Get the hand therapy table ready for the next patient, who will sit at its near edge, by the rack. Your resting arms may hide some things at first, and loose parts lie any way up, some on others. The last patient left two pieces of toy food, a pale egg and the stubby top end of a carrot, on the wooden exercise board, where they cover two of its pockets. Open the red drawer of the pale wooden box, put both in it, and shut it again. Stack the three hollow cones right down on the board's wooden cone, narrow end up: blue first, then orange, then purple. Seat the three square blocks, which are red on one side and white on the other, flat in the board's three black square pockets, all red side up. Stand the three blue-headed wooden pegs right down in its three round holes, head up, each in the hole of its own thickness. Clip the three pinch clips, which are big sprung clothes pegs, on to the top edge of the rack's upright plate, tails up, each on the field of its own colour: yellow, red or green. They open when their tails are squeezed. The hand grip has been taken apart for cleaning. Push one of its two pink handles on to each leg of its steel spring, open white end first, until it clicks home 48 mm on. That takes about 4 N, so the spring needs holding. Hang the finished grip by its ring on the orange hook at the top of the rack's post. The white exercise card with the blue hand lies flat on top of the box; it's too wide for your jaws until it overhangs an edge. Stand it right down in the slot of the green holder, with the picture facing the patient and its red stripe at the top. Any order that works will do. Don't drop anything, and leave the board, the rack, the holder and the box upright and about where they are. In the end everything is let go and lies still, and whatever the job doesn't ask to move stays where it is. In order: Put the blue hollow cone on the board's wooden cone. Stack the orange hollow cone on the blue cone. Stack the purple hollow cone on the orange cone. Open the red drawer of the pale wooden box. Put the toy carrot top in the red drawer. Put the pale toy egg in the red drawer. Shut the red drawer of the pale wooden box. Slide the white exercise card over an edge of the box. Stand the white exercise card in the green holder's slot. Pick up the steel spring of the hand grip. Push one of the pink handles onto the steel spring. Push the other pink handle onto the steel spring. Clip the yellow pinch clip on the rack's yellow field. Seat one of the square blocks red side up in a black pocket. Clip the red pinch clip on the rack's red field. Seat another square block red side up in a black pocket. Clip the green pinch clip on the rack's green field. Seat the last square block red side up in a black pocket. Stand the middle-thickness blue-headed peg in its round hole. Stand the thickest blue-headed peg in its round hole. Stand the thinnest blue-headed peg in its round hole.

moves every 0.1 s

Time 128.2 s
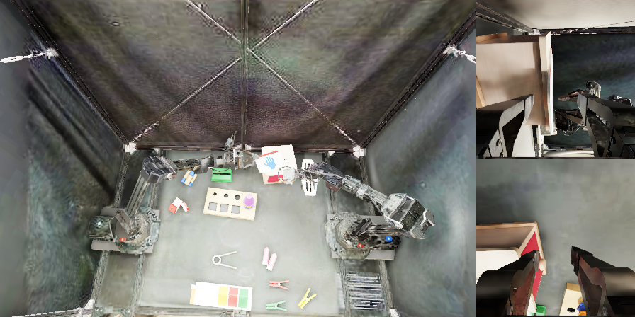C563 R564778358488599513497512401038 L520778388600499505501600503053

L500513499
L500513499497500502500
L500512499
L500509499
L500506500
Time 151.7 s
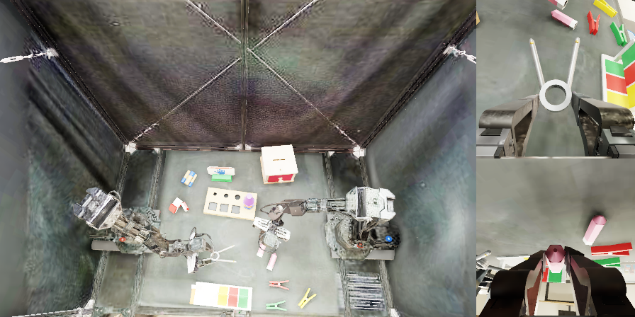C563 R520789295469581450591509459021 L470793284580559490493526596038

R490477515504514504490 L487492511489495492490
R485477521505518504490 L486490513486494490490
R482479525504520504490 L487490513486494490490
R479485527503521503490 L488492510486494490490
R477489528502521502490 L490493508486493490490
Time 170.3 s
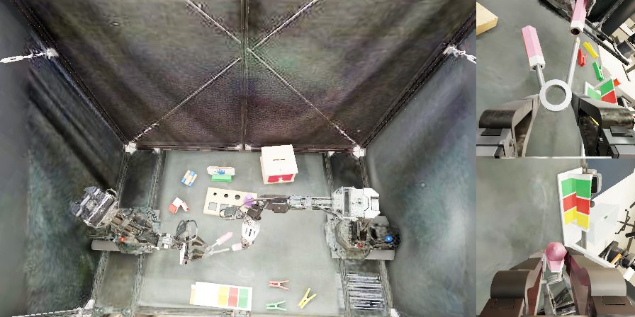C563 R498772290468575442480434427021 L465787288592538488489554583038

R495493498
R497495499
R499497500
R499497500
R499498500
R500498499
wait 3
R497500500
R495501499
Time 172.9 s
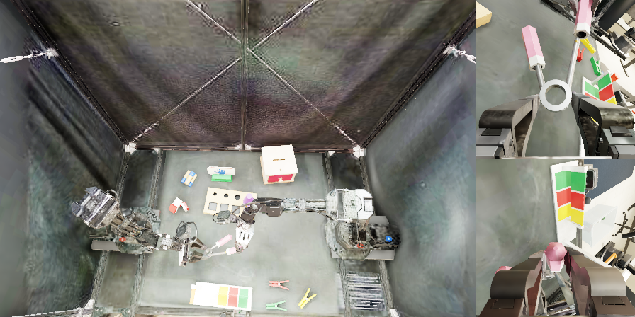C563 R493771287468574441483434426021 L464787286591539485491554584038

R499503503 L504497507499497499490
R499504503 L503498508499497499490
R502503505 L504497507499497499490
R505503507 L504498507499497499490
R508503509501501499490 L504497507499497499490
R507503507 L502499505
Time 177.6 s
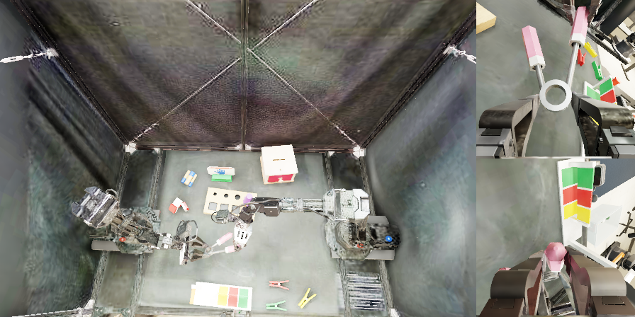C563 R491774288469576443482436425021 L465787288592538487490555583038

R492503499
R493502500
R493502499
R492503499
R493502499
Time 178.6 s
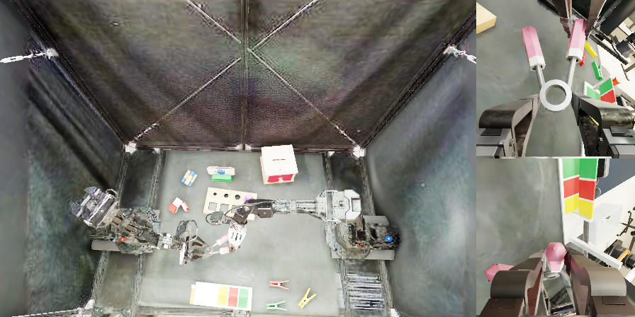C563 R486777287469576443481436425021 L465787288592538487490555583038

R493502499
R493502499
R493502499
R494502499
R493501499
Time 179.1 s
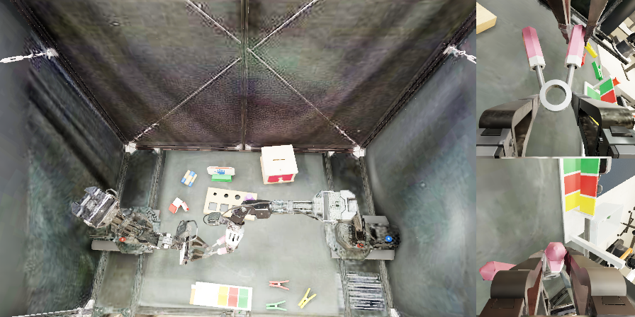C563 R484778287469576443481436425021 L465787288591538487489554583038

R491502498
R490502499
R500500500500500500490 L501499502
R500500500 L503497502
L503497503
L503497503
R500500500500500500516 L503497503
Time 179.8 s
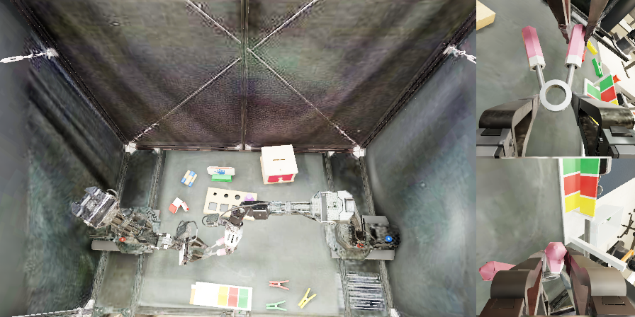C563 R483778286471576443481436425022 L464787288591539486490554584038

R500500500500500500516 L503497503
R500500500500500500513 L502497503
hold
L499500498
L499501497
L500500497
L500500498
L500500498
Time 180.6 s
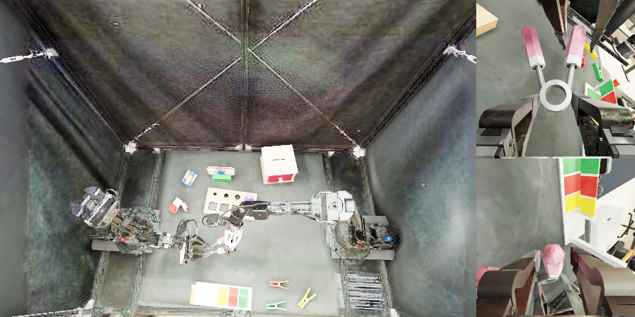C563 R483779286471576443481436425036 L465787289592538487489555583038

hold
hold
hold
R502495504
R504491507
R507479516
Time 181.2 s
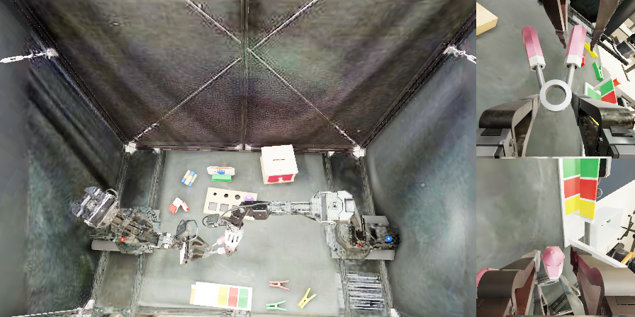C563 R484778286473577442481436425036 L465787289592538487489555583038

R509468524
R507469525
R509475514505496505513
R513479502509489508513
R524486490511486509508
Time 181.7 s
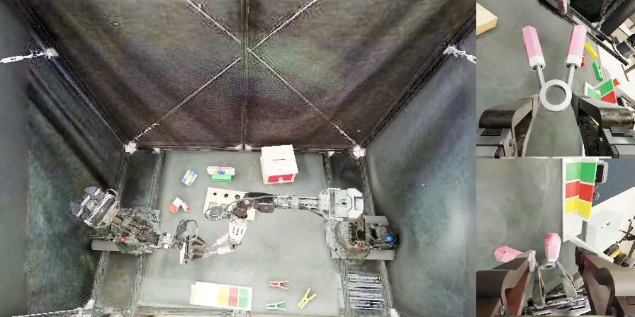C563 R489769291472579445490441420048 L465787289592538487489555583038

R533494482510486508500
R532499482508488506500
R532503483508490505500 L502491498496499499490
R534507484507491504500 L503483497493498498490
R537508481507491504500 L505475495490498496490
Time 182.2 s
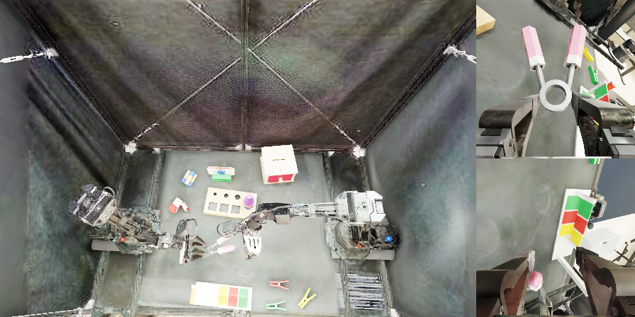C563 R503770283475583450508450414048 L466783288592536486489559580038

R526506487505494503500 L504483497493498497490
R525507488505494503500 L503488496492498501490
R530510487505493503500 L502490495490498504490
R536512482506492504500 L503489493487498504490
R525509488504495503500 L503492496491498503490
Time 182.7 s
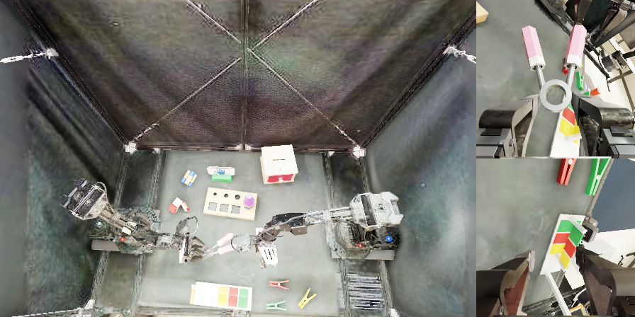C563 R515772275476585453520457412048 L466777285592536483485570570038

R525510489504495502500 L503492495491498503490
R530513487505494502500 L503489494489498504490
R536514482506492503500 L503487492488498505490
R525511488504494502500 L503491495492499503490
R525511489504495502500 L503491494491499503490
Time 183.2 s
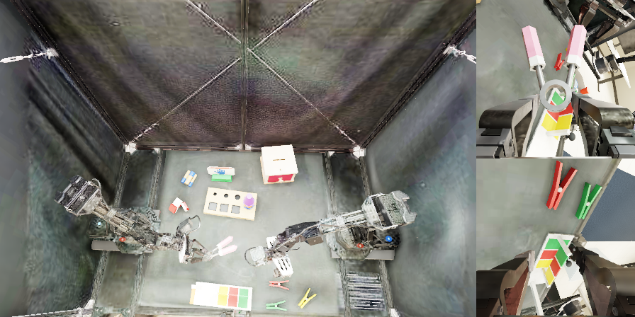C563 R526776268476587456529463411048 L467774282590538479479579558038

R529514488505495502500 L503489491489499504490
R535515483506493503500 L503486489488499505490
R525512488504495501500 L502490492492499504490
R525513490505495502500 L502489490492500504490
R529516488506495502500 L502487486490501505490
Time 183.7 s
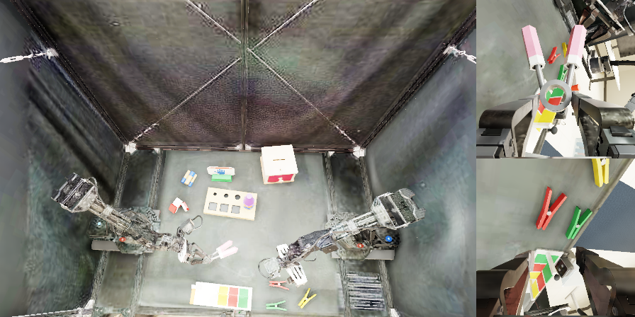C563 R537780262476588460538471412048 L467769278587542474473585545038

R535518483506493502500 L501485482488502506490
R525514489504494501500 L501490488492501504490
R524515491505494502500 L501489487492501504490
R528518491506494502500 L500487483490502506490
R536520485508491503500 L499485478488503507490
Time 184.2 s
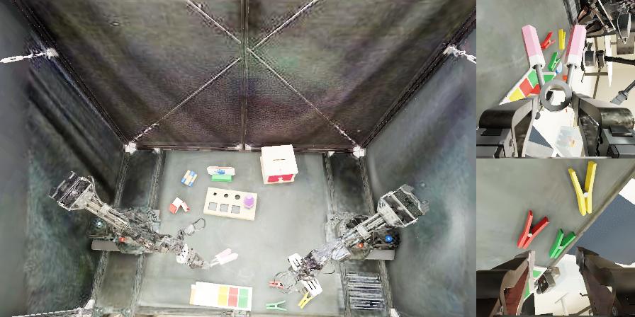C563 R549785255476590464547478415048 L466765272583545466465588532038

R525515491506494502500 L501489485492502505490
R525517492507492503500 L500488483493503505490
R527521492508491504500 L499486480491503507490
R532523489509489504500 L498484477489504508490
R529527491511486505500 L497483470488505511490
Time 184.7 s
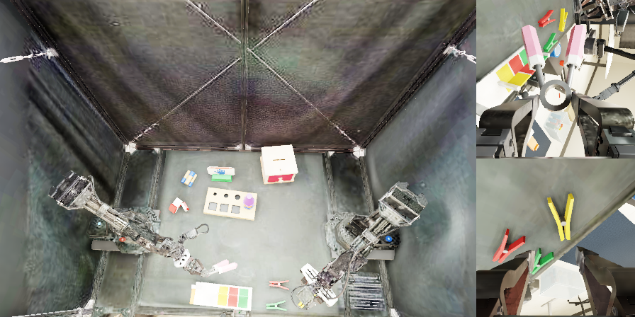C563 R561790248474591469559489420048 L465760264576549456456587521038

R525531497513484506500 L496481466486506513490
R517531503510488504500 L494482462487507515490
R510530507506494502500 L493485462488507517490
R505524508503498500500 L492488462490508517490
R504519508 L492488462491509517490
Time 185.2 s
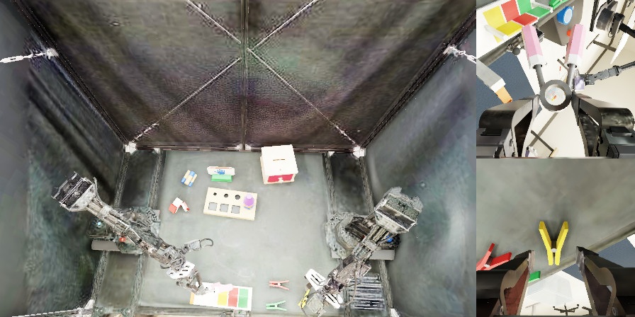C563 R566799247473592473569499427048 L461753249558555440437577509038

R504514507 L492490463491508519490
R503510507 L492492464491508520490
R502509506 L492494467492507520490
R502508506 L491494468493507520490
R503508507 L492496470494507521490
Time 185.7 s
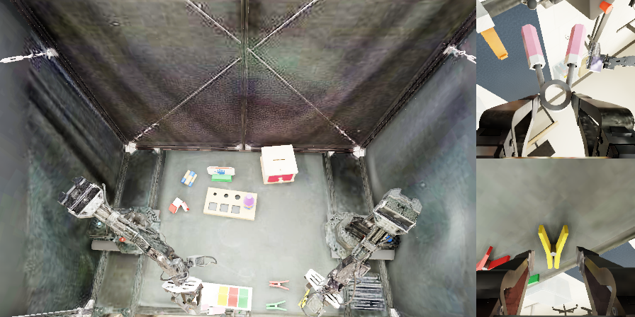C563 R567801247473592473569499428048 L457751235533561429418556510038

R502507506 L491497471494507521490
R501505505 L491499475494507522490
R501503503 L493499478495506522490
R500502502 L493503480496506522490
R500501502 L494505482497505522490
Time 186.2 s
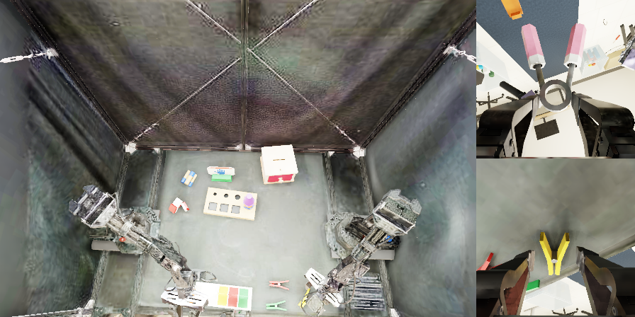C563 R567802248474593474569499428048 L452753224505564423405528517038

L495518494500502519490
L495528504503499515490
L497531509504497512490
L498529516503495511490
L499525521503494509490
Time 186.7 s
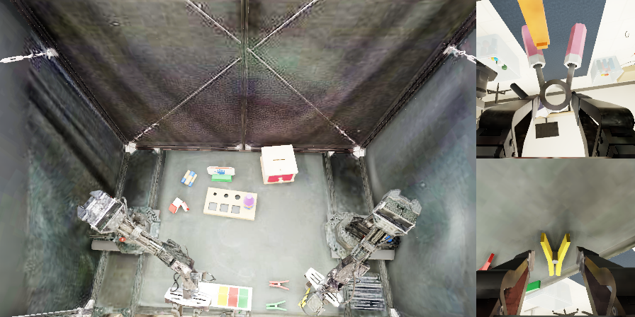C563 R567803248474593475569500428048 L451763227495568427402510517038

L501519521502494508490
L500516518501495507490
L499512515501496506490
L499510512500496505490
L499508510500497505490
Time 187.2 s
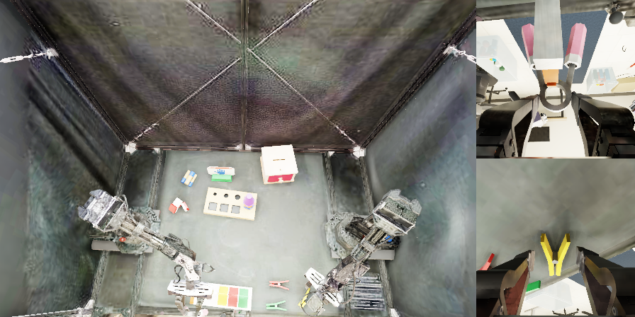C563 R567803249474593475569500428048 L451769233495570428401504510038

L499505506500498504490
L498504506499499503490
L497505507
L499505508499499503490
L499505509
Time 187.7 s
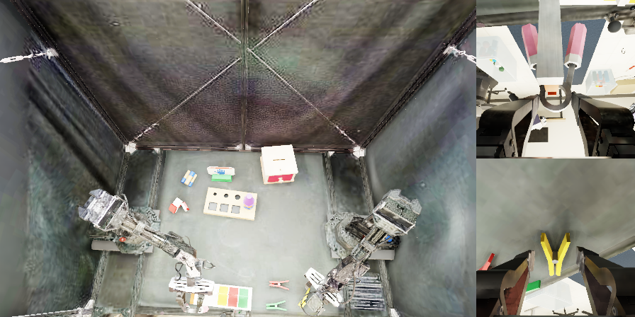C563 R567802248474593474569499428048 L452771236495570429401503510038

L497505506499499503490
L498503504
L498501501
L498501501
L498501501
L498501501
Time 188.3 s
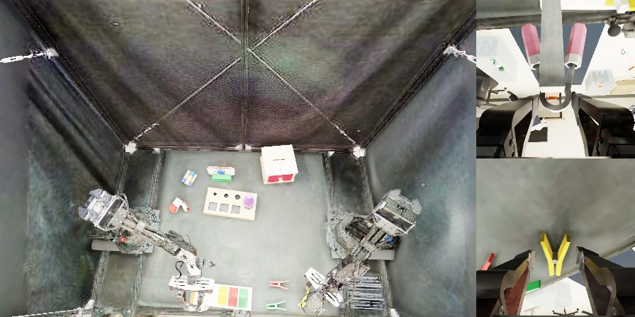C563 R567802248474593474569499428048 L452772237495570428400502509038

hold
hold
hold
hold
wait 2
L499500501500500499490
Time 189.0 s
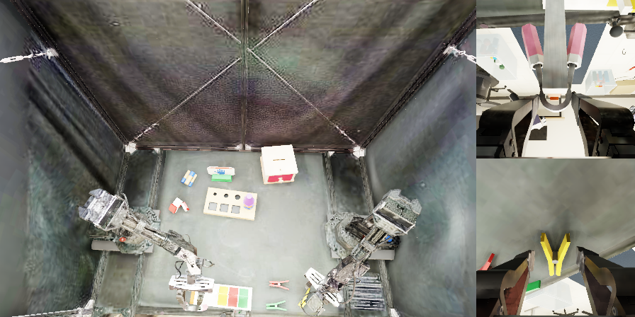C563 R567802249474593475569499427048 L451772237494569428400501509038

L498499503499499497490
L499499502
L500496501
L501495500
L500495500
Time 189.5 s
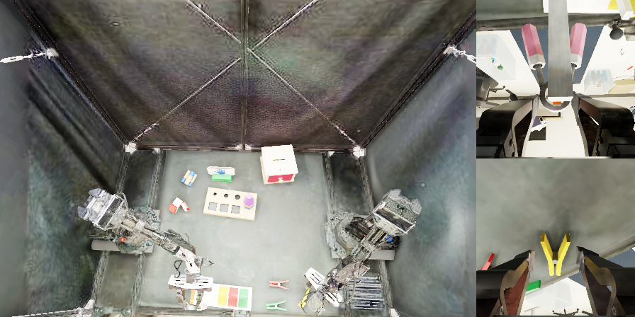C563 R567802249474593475569499427048 L451773238496569428400502508038

L500496500
L500496500
L500496500
L500498500
hold
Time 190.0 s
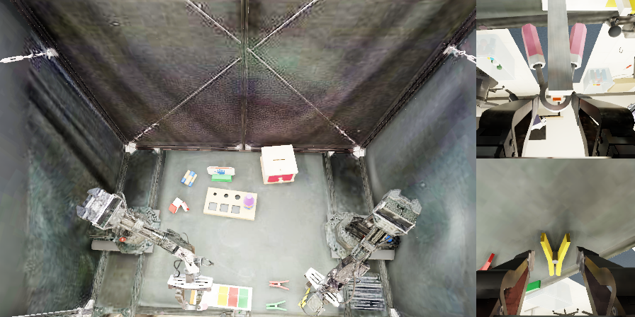C563 R567802249474593475569499427049 L451772238497569427400503508038

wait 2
L500499503
L501500506
L501501507
L501501508
L500501508
L500501508
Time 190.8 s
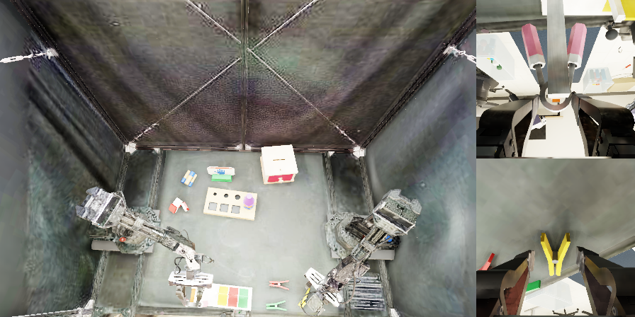C563 R567802248474593474569499427048 L451771241497568427400504508038

L500501509
L500501509
L501501509
L501502509
L500502509
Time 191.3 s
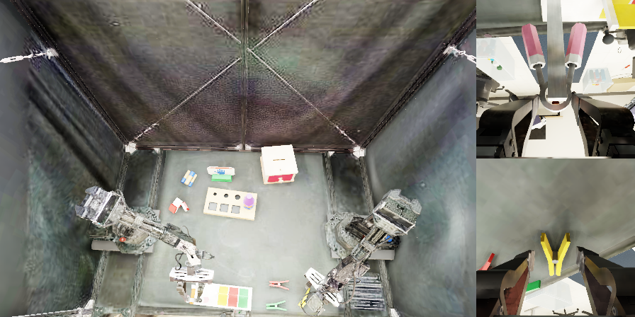C563 R567802248474593474569499427048 L452771244497568427400504508038

L499501508
L500503507
L500505507
L501505506
L500506504
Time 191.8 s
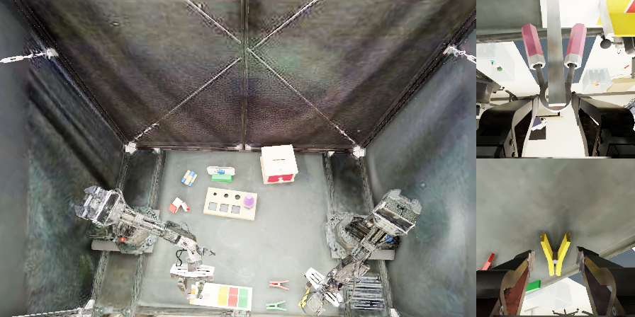C563 R567802248474593474569499427049 L452772247497568427400504508038

L499507502
L499506501
L500505501
L500505500
L500505500
L500504500
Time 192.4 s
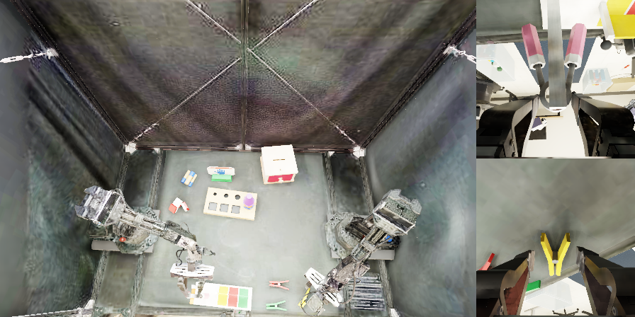C563 R567802248474593474569499427049 L452773247497568427400504508038

L500504501
L500503501
L499503501
L500503501
L500500500500500500490
L500500500
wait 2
R500504500
R500506500
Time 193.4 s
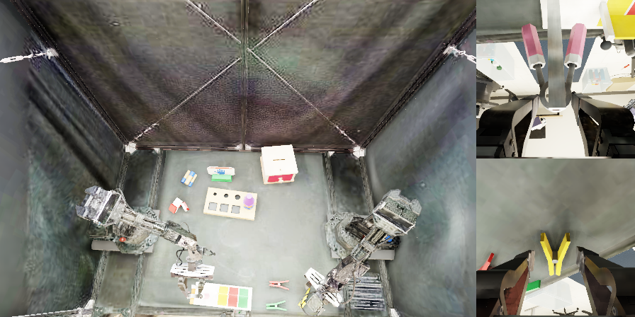C563 R567803248474593474569499428049 L452773247497568426400504507038

R500507500501500499500
R500509501
R500509501502500499500
R499507500
R499507501
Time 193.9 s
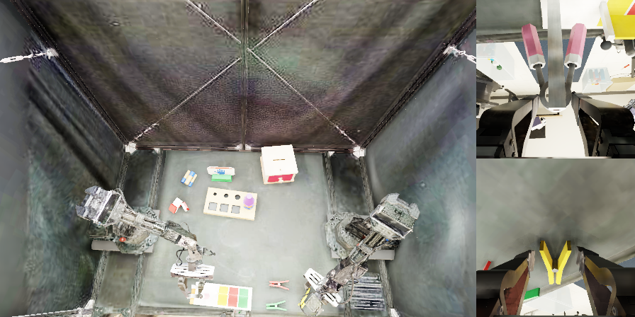C563 R567806249475594476569500428049 L452773247497568426400504507038

R499508500501501499500
R500508501
R500505501
R499502500
hold
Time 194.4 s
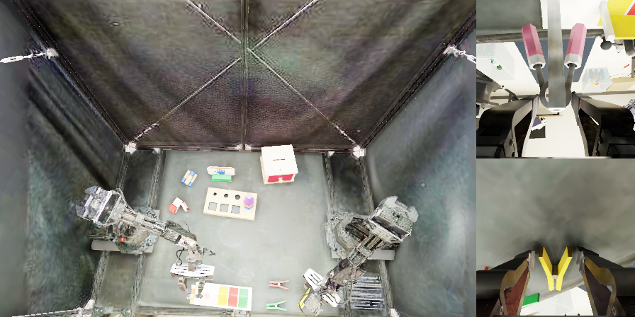C563 R568808249475594476569500427049 L452773247497568426400504507038

hold
hold
R499501500500500500460 L499501501500500500516
R499501500501500500460 L500500500500500500516
R500501500501500500465 L500500500500500500514
R501500500500500500482
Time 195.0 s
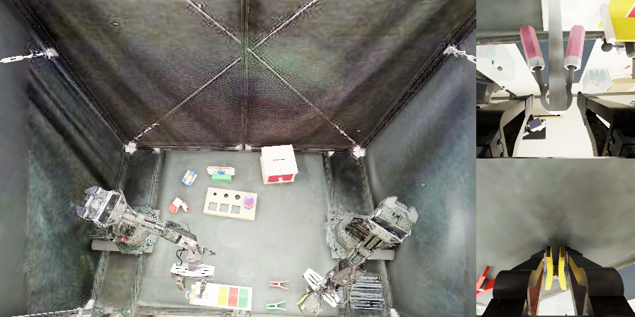C563 R567808249475594477568500427019 L452773247497568427400503508052

R501501500500500500482
R501501501501499500482 L500498499
hold
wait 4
R501496500
R501491500
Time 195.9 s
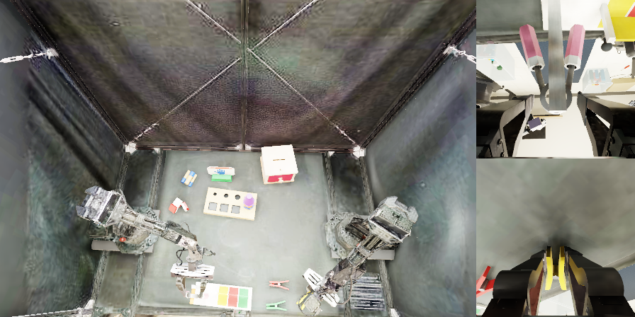C563 R567808249475594478568500427019 L452773247497568427400503507052

R501484499 L500493502
R499477496 L500488505
R497476495504494503490 L501476510
R495477495509488505490 L503467514
R491476495513484506490 L502468519502507498493
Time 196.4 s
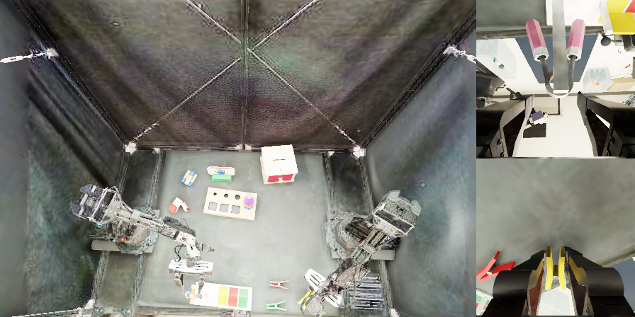C563 R567801250475596485573508432019 L451767251495568427400503509051

R488474496514483506490 L500476524505514496493
R485474496512485506490 L498488532506515496495
R484475496511487506490 L497496538506514496500
R485476495509489505490 L497500538505511497500
R484477495509489505490 L497503538504510498500
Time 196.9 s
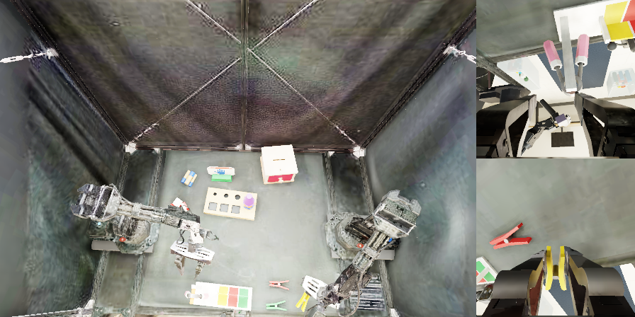C563 R561792250471596498584525452019 L448764265484573434405505530045

R482478496509489505490 L496505539504509498500
R481478496509489505490 L496506539503509498500
R479478496509489505490 L496508540503508498500
R477477497510489505490 L495510541504508499500
R476478497509490505490 L495512539504507500500
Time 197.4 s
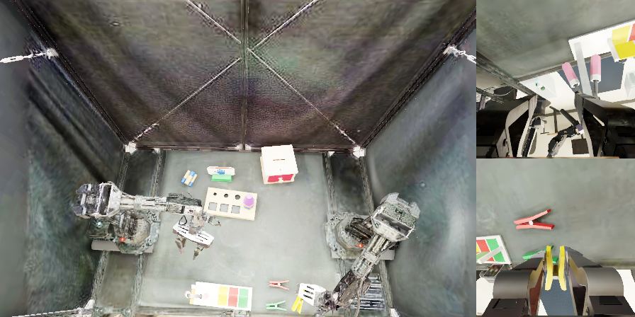C563 R553785249465593508589536472019 L446766282478577440410508543045

R474478498509490505490 L493513540504507501500
R472478499510490505490 L493514540503507500500
R472478499509491505490 L493514540503507500500
R471478499509491505490 L492515539503507501500
R469478499509491505490 L491515540504507501500
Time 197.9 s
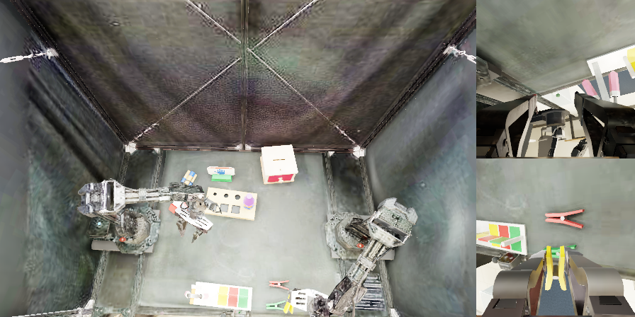C563 R542777249458589516590544493019 L443771299474580446416508553045

R470479499509491505490 L491514540504507501500
R469480499509491505490 L491515540503507501500
R468480500509490506490 L492515540503507501500
R468480500509490506490 L493515540503507500500
R467481500509491506490 L494514540504508500500
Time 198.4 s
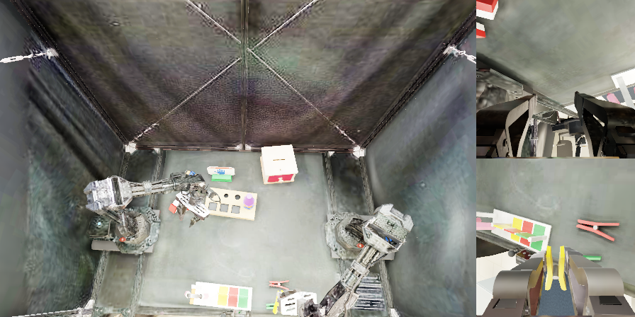C563 R530772249450584523587548514019 L439778316468582452422506563045

R467482500510491505490 L495514542505508499500
R468482500510491505490 L495514541505508499500
R468482500509491506490 L495516541505509499500
R467483500509490506490 L494518541505510499500
R468483500509490506490 L494518539505511498500
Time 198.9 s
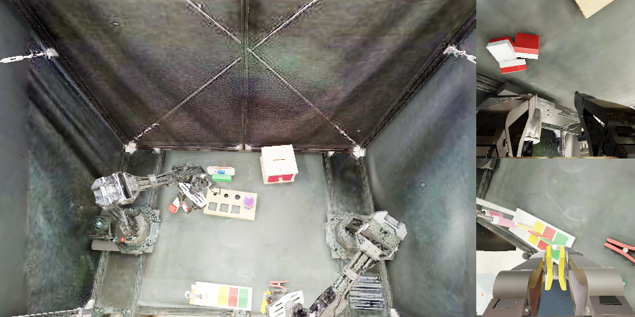C563 R517768249442576528580548536019 L436785332463585462433504574045

R463482499510489506490 L494522535506513498500
R459482499512487507490 L493526531508517498500
R470485500508491506490 L496518520506512498500
R470485500508491506490 L495517508503506500500
R465484498511488507490 L494519501
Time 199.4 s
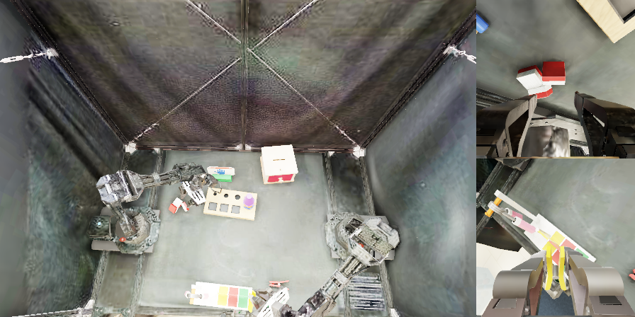C563 R503765249433568529569544557019 L434793341462588473445502583045

R460485499513485508490 L494518500
R459485501514485508490 L495514500
R461486501514485508490 L496508500
R464487500514485509490 L497504500
R466488501514485509490 L498503501
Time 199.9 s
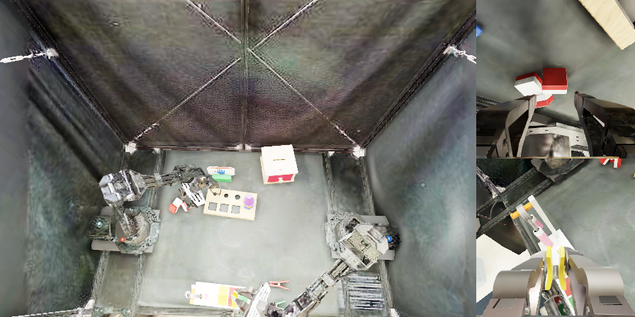C563 R488765249421556526550533580019 L433797341462589474445501584045

R469489500514485508490 L497503501
R472490500515485508490 L497502501
R475491500515485508490 L498502501
R480493501515484508490 L498502500
R485495503516484508490
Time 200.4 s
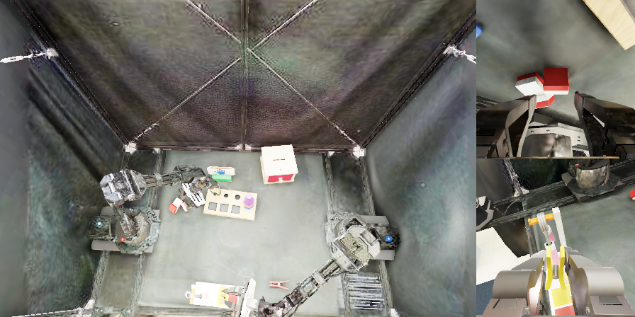C563 R477766248411543517526516595019 L433797341461588474446501584045

R490498503516484508490
R494500503516485508490
R498501503510490505490
R500501503505496503490
R501500504502499502490
